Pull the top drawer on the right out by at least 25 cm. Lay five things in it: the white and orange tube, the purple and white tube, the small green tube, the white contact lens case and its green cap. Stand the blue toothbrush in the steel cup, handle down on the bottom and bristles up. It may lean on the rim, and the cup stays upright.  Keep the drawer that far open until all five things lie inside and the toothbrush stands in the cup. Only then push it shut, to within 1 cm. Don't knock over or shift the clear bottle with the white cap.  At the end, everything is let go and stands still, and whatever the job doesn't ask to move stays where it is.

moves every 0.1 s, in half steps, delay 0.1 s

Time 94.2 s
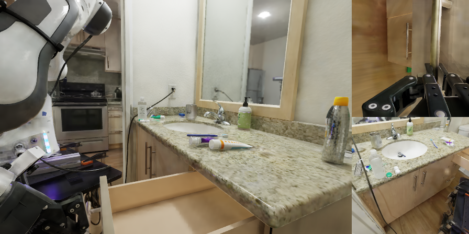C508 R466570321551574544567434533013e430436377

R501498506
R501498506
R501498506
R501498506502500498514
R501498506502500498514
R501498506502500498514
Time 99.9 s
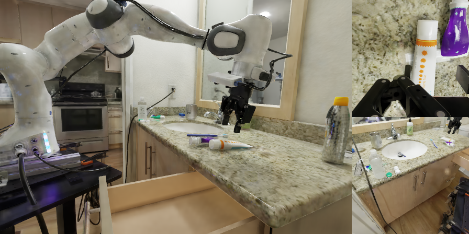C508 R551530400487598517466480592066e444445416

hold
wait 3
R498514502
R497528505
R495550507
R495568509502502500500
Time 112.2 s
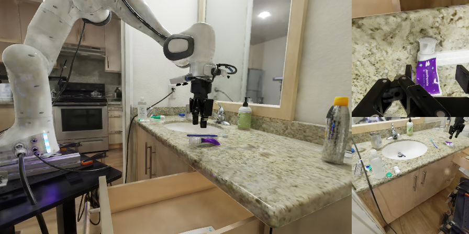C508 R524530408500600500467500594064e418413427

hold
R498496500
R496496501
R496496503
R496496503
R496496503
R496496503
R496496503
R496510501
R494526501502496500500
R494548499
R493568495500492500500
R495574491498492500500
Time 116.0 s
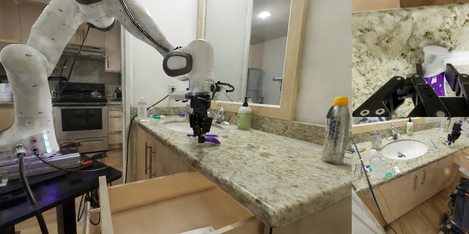C508 R525543407501600501464499593038e423418427

R430428443507496507490
R405444424507494507490
R380456403509494509490
R366460391511494509490
R363462381511492507490
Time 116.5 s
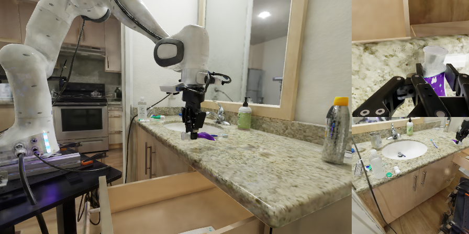C508 R514537394498600505463495593038e417412421

R366464379513492506490
R381468383513492504490
R394472389513492504490
R417488406511494507490
R437502424511494507490
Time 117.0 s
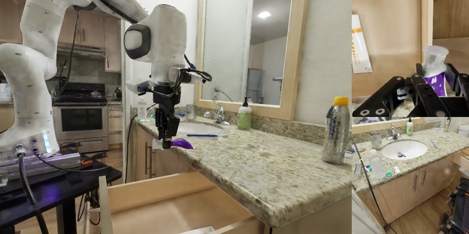C508 R493538369496599510461489591038e411407411

R462538445509494505490
R484570458509494505490
R507610477509496505490
R528640484507496505490
R548648494503496504490
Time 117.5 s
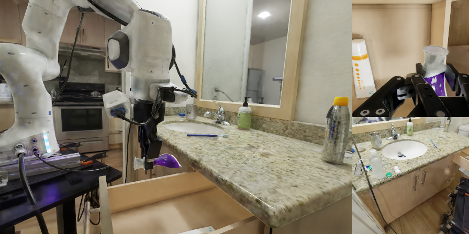C508 R485547359493599515459483590038e415409406

R558646498
R561622502
R561598504
R557562500
R552536497
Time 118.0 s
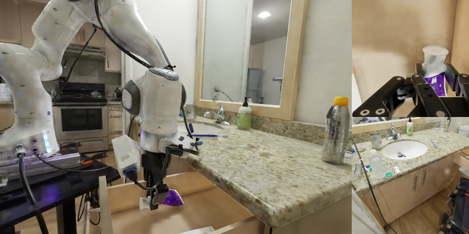C508 R488577360490598516458481589037e433427404

R544508494
R538492495
R530490496
R526490498
R526490498
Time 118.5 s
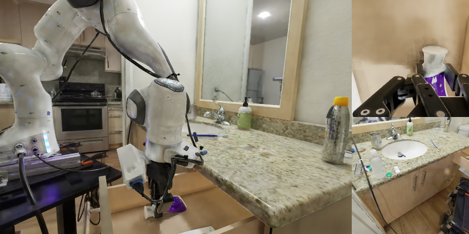C508 R491581360490598516458482589036e436432403

R522490499
R514492502
R506492503
R501494504
R496494503
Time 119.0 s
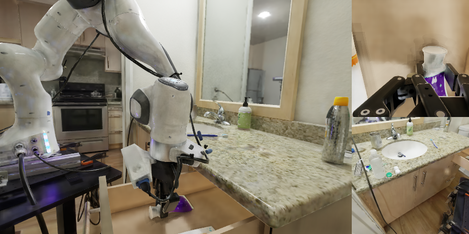C508 R495580360492598516457482589036e437433403

R496496501
R496496501
R496496501
R498496502
R498496500
R498496500
R498496500
R498496500
R498496500
R498496500
R498496500
R498496500502500500514
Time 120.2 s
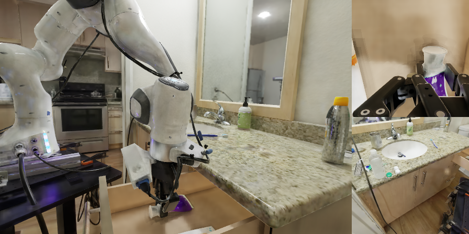C508 R495580360491598517458481589036e437433403

R496498501502500502513
R496498501500500500513
R498500500500500500506
hold
hold
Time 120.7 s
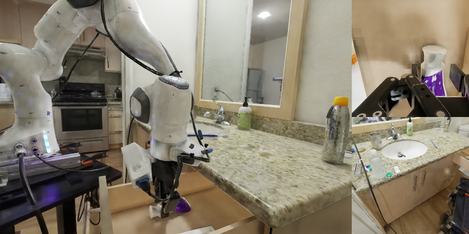C508 R494580360491598517458481589049e436432403

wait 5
R500484500
R500466502
R501432508500502500500
R498402512
R490368530496506503500
R484346547494510503500
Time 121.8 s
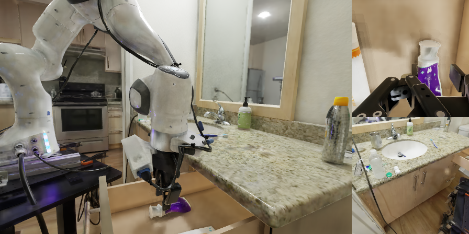C508 R496572360493598518457481588049e433427404

R476344578495514505500
R468350603495516505500
R457380631495520505500
R450406648494522503500
R443432661492524503500
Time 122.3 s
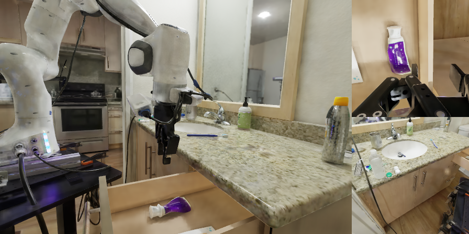C508 R494547375493598516464483591049e416411411

R446446665490524503500
R452456664490524501500
R460458663490524499500
R468460664490524497500
R474462665490524497500
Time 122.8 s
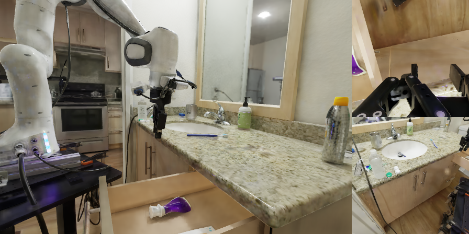C508 R485538408490599514475484596049e399401415

R478464666490524497500
R482466666490524497500
R486468663490524497492
R490470663490524497492
R494474664490524497500
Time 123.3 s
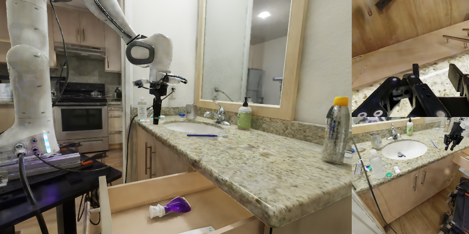C508 R480532441490599511487488598043e390398417

R500474665490524497500
R507474667490522499500
R511478668490522499500
R513484670490522501500
R516490673488522504500
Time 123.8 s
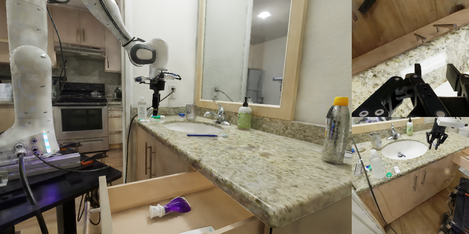C508 R476526473492599510498490599041e389399423

R516494675489522506500
R519496681489522506500
R519498683489522506500
R520498687489522506500
R520500689491522507500
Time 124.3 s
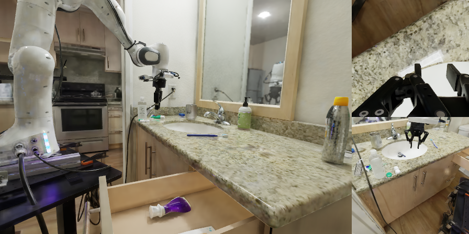C508 R475522504492599508508493599041e394403436

R522502693491522507500
R523504695491522507500
R521506699491522507500
R521508695493522507500
R520510693493522505500
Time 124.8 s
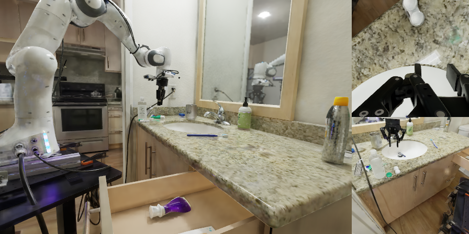C508 R475519533490599505517497598041e400412451

R519520671493520505500
R517528651495518505500
R510552620495518505500
R505570594495516505500
R501574566497514505500
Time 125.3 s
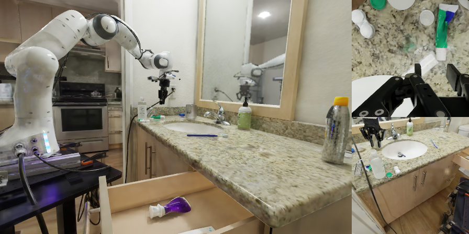C508 R476520561489599504526500596041e407430467

R498568547497512505500
R496548533499510504500
R496528527498508502500
R495514523500508502500
R495510521500508502500
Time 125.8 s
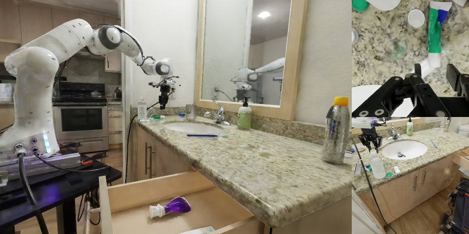C508 R477529565488599503529501596041e410439472

R495510519498506502500
R494512517498506502500
R494514515
R496512513
R497508506
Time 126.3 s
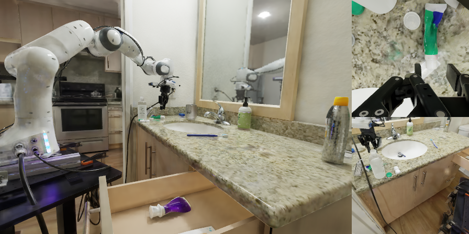C508 R476529567487599503531501595041e410441473

hold
hold
R502494498
R501496496
R501498496
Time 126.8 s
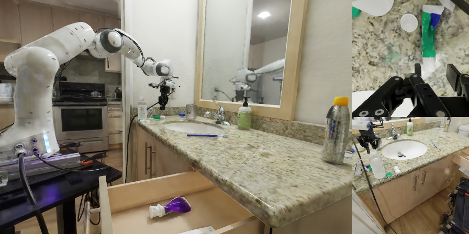C508 R476530568487599503532502595041e411443474

R501500496
R501500496
R501500496
R501500496
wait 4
R496514501
R492528503500496500500
R489550508502494498500
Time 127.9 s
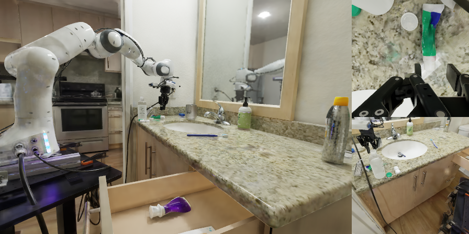C508 R476530568487599502532502595041e411443474

R487568512501492496500
R488572516503492495500
R492570515503492495500
R496556513503492495500
R500544512506494497500
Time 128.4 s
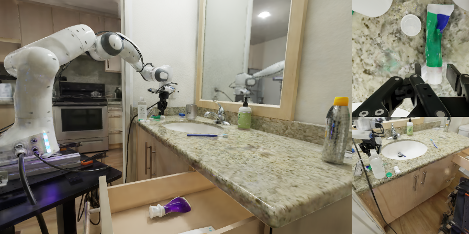C508 R474541568487599501531504595041e410445475

R502528512506494497500
R502516512506494497500
R502508512506494497500
R500506512506494497500
R500506512506494497500
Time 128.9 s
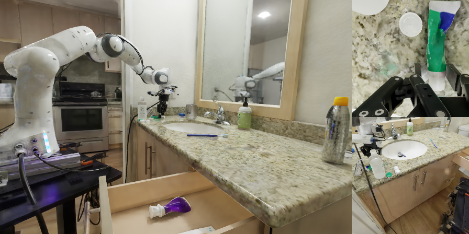C508 R474545568487599500531504595041e411447476

R499506508504496497500
R499504504502496500460
R500502502502498500460
R500500500500500500463
R502500500500500500473
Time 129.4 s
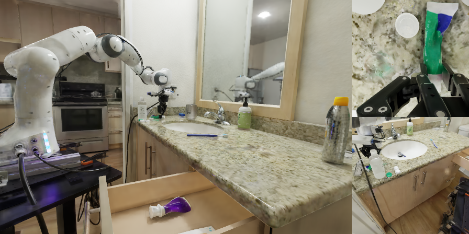C508 R474545570488599502529501596025e410447476

R500500498500500500476
R500500498500500500476
R500500498500500500476
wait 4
R502482500
R504464499500498500490
R511440492500494500490
R516420484500492500490
R524422452498490500490
